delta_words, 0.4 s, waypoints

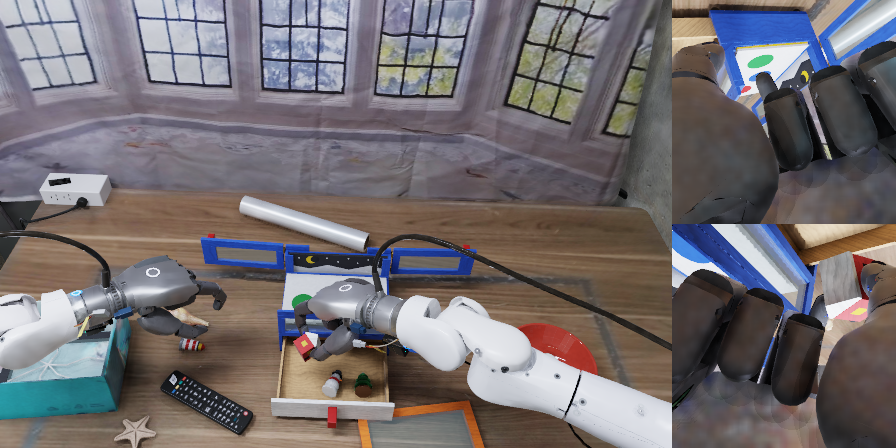R -18 791 544, -29 96 1, 38 12 -92, 27, tips -48 -142 236, -45 -181 235, -17 -140 136, 2 -141 135, 18 -144 125. L -189 767 577, 34 91 23, 44 -37 81, 31, tips -61 144 228, -59 184 227, -28 144 137, -6 148 132, 11 151 128. Camera 918, 2 69 72, 100 -3 0

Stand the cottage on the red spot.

R right 30 up 44 away 36 tipaway 15 ccw 16 tipright 14 close 9t500500500 L right 0 open 2t500500500i500499500m500500500l500500500
